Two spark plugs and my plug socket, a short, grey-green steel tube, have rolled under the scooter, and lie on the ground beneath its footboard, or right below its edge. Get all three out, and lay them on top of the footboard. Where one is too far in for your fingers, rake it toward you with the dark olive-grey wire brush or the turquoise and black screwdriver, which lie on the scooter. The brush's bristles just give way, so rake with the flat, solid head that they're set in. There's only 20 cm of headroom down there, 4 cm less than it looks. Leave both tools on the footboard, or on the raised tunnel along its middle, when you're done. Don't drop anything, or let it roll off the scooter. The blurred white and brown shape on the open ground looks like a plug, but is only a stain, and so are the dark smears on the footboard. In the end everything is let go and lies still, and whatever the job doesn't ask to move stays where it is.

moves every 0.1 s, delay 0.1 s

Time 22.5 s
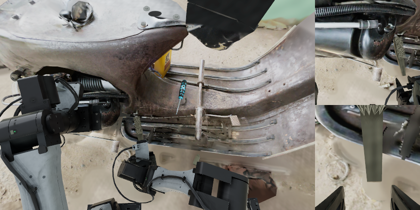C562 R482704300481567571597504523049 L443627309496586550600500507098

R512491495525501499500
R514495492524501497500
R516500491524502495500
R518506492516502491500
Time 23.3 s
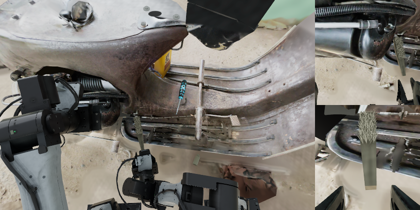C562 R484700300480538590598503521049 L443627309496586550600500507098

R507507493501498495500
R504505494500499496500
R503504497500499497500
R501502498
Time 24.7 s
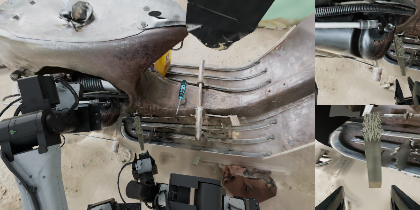C562 R482703302476527593597503524049 L443627309496586550600500507098

R504505515506502496500
R502503513505501496500
R500500513505501498500
R499500515505501499500
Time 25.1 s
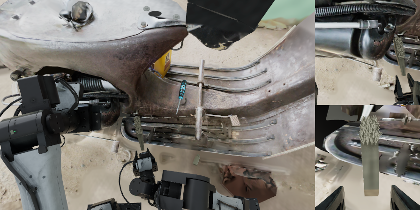C562 R483705304477522595597499524049 L443627309496586550600500507098

R498501516505502499500
R496500516505502500500
R494498514505501501500
R495496512503501501500
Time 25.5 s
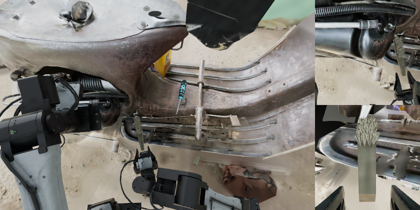C562 R483707306477518596597498523049 L443627309496586550600500507098

R496496510
R495494509
R495494508501501503500
R495494508501501503500
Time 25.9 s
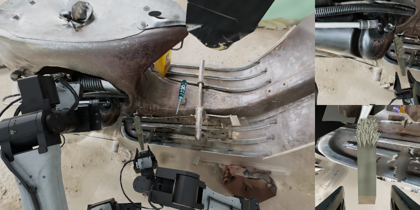C562 R483707307478517596597495523049 L443627309496586550600500507098

R495494508501501503500
R496496507
R497497504
R498499501
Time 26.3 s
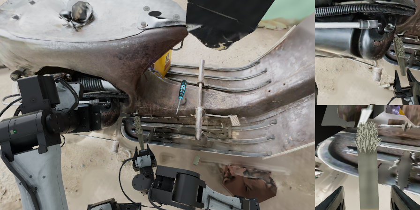C562 R482706309479515597598497522049 L443627309496586550600500507098

hold
hold
R499500500500499501460
R499500500500499501460
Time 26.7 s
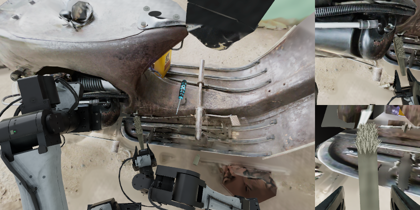C562 R482705309479515597598498522028 L443627309496586550600500507098

R499501500500499500472
R499501500499499499482
R499501500499499499483
R499501500499499500483
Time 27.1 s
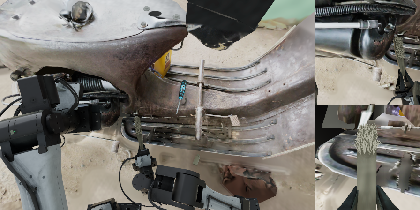C562 R482705309478515597598498522018 L443627309496586550600500507098

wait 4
R501490494
R502479489
R502470489496493501490
R501464492493487504490
R502462482491481508490
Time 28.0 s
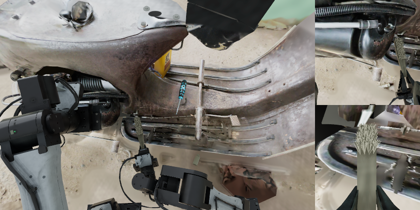C562 R483702307474522594596493528018 L443627309496586550600500507098

R504464472490479511490
R510474463490479509490
R511480459490481509490
R510484461492484508490
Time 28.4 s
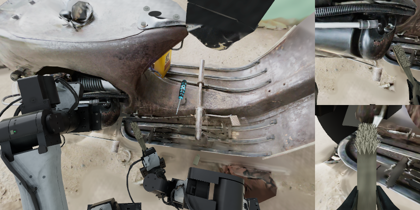C562 R488694299455532583588502547018 L443627309496586550600500507098

R508488458492483508490
R509491456491483507490
R510493459492485506490
R506501461489485506490
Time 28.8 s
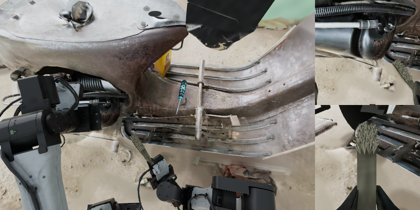C562 R493694287440539570579510561018 L443627309496586550600500507098

R504511463486485505490
R503525476486491502490
R501532488487498500490
R502538498489503497490
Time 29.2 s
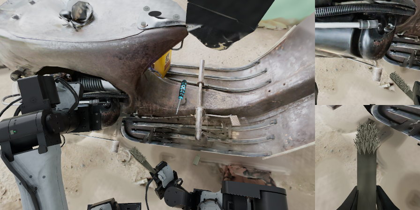C562 R495702279434549557572519567018 L443627309496586550600500507098

R500525501493504499490
R497518510497509501490
R494518518500512502490
R498525524501516499490
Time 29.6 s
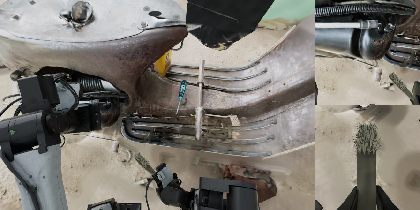C562 R496715279441559555576519562018 L443627309496586550600500507098

R504527529504520498490
R505525531507522499490
R506519529508520499490
R508517530510522499490
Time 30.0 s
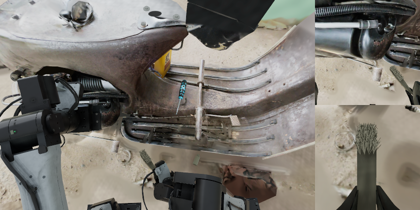C562 R498727285455563563586512550018 L443627309496586550600500507098

R509518533511523499490
R511516529511521499490
R515516529511521498490
R514514528512521498490
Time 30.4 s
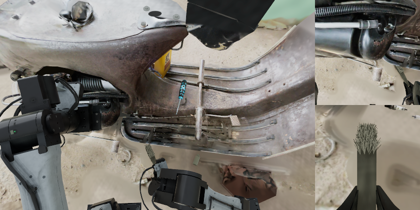C562 R499736293469560573594506535018 L443627309496586550600500507098

R513514527512520498490
R511504520511515499490
R511501517510514500490
R510501516510513500490
